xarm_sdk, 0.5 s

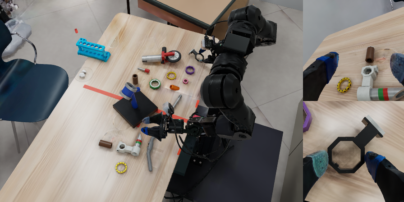R 161 -349 32, 70 10 -71, 37 -90 24, 45. L 243 174 141, 94 33 -3, 27 -82 -50, 63. Camera -20 739 1240, 21 -52 -83, -93 -38 0
right.set_servo_cartesian([161.2, -348.6, 31.6, 161.1, -41.5, 35.4])
right.set_gripper_position(408)
left.set_servo_cartesian([243.0, 174.2, 141.0, -93.3, -59.8, -68.0])
left.set_gripper_position(577)

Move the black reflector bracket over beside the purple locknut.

right.set_servo_cartesian([161.1, -348.5, 31.5, 161.1, -41.5, 35.4])
right.set_gripper_position(0)
left.set_servo_cartesian([252.4, 220.3, 108.2, -144.6, -60.1, -4.9])
left.set_gripper_position(584)
